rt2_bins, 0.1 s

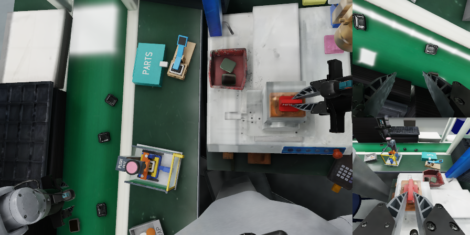R 204 -204 194, 25 65 -71, 93 -36 0, 12. L 174 478 57, 2 9 -100, -100 -4 -3, 58. Camera 136 -40 829, 20 15 -97, -31 -93 -21

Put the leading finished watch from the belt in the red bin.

0 128 128 128 128 128 128 255 110 138 119 129 130 117 73
